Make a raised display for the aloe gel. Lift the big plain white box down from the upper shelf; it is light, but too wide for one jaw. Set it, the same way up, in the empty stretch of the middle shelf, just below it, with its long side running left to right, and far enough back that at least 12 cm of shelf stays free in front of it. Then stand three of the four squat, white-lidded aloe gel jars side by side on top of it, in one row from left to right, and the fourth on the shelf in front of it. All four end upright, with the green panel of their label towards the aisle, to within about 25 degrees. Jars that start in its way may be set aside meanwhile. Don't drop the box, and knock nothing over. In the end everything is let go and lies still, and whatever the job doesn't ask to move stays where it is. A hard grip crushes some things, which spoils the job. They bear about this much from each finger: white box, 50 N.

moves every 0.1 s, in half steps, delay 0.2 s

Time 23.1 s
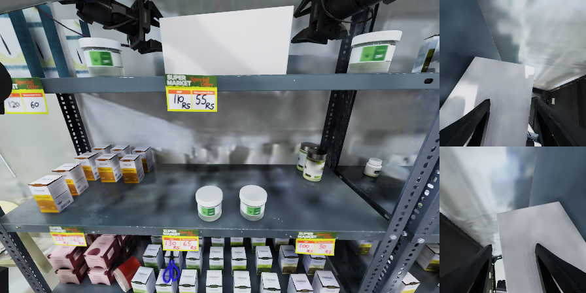C522 R547476378462517591495598479054 L467479397572522566508403523056

R496522495492496501500 L496516495489498500500
R497518497494498500500 L495520498489498500500
R497514499 L497518499491498499500
R499506498 L497514499493498499500
L499512498
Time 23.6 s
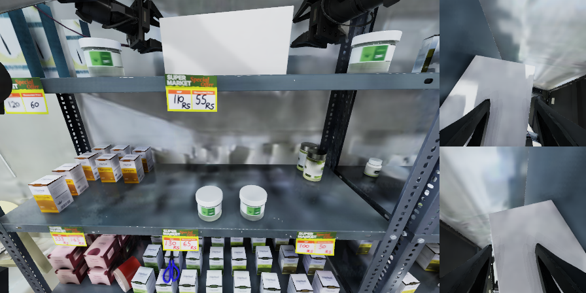C522 R547479377460521589495597475054 L467479396572523565508404525056

L499504496
L498494494
L497488493
L498486494
R499496498 L499492498
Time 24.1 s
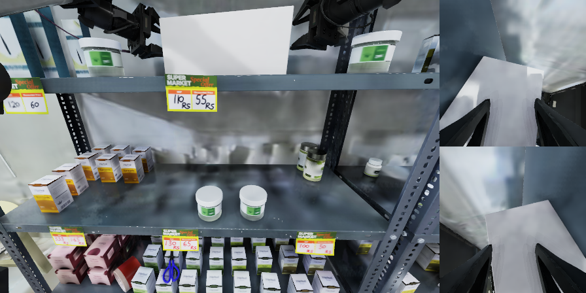C522 R547480377460522589495596474054 L467482396572525565507405529056

hold
R499496498 L500500504
R502494499 L500500504
R502494499 L500500504
R502494499 L500500504
R500502504504504500500 L501508508503496501500
R499510509506506500500 L504514511507492501500
R491516510504506499500 L513520506503494501500
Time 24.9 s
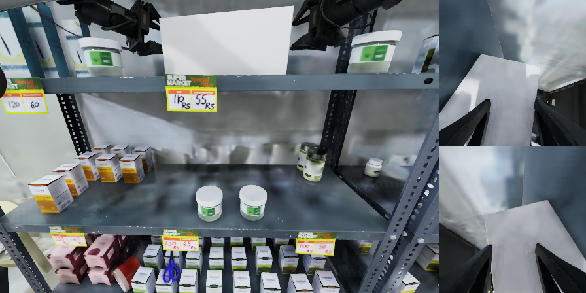C522 R547480378460522589495596474054 L467481396572524565507404527056

R482512509 L523512497503496501500
R473500509503504501500 L532494489
R471498509 L539490484
R471496509503502501500 L538488483
R472496511 L535490486502502499500
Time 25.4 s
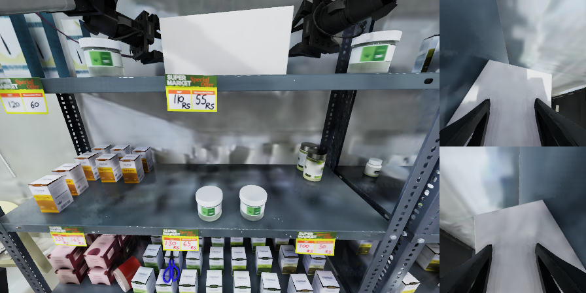C522 R543483378462522590495596474054 L469486397569526567507405529056

R470498510502496499500 L535492484
R464498508500492500500 L539494478499510498500
R464504506498488501500 L539500474497512497500
R462510502494486500500 L539504469493516499500
R464506497491486499500 L538502465491516499500
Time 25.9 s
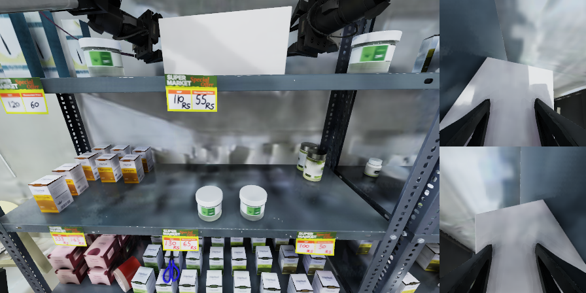C522 R543483379466522591495597474054 L470486398566526571507404528056

R465502494489486500500 L535498462487516501500
R472476494496486501500 L530468467495516498500
R479452496505486502500 L525442477504516494500
R478462498505486502500 L529458486505516496500
R477486501501488502500 L529488491499516496500
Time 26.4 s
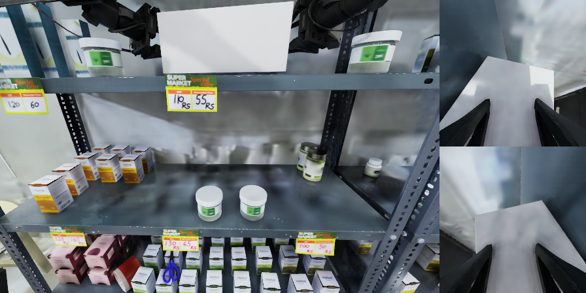C522 R543478378466522591494597475054 L469480395566525571507404528056

R476508505496488500500 L529518493491514499500
R474514506496488500500 L529524497491514499500
R477512507496488500500 L528520495493514499500
R476508505497488499500 L528516495495514498500
R475506503498488501500 L527512493495514498500
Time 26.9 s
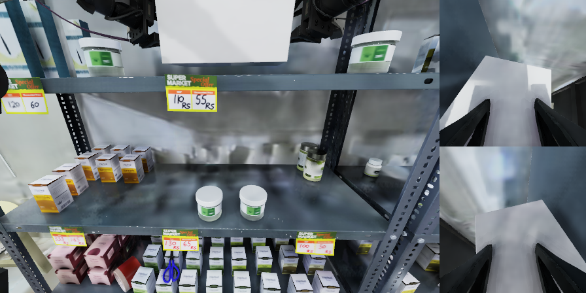C522 R543476378465521591494597476054 L469477395567524571507404526056

R476502499500488500500 L526508490497514497500
R476498494500488500500 L525502488497514497500
R476494494503490501500 L523494482499512498500
R476494494503490501500 L523492482501512497500
R479498496501490502500 L521494483501512497500
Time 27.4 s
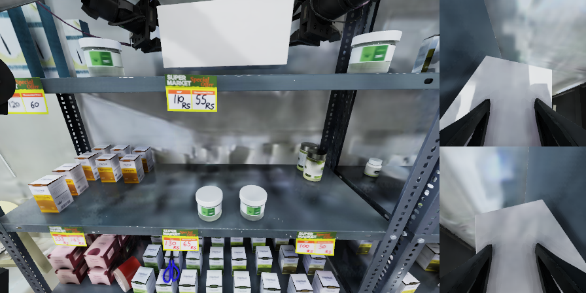C522 R543477379465523591495596474054 L470479396567526570507404528056

R477498496501490502500 L521494483501512497500
R477498496501490502500 L521494483501512497500
R477498496501490502500 L521494483501510497500
R479498496501490502500 L522496485501510497500
R479498496501490502500 L522496485501510497500
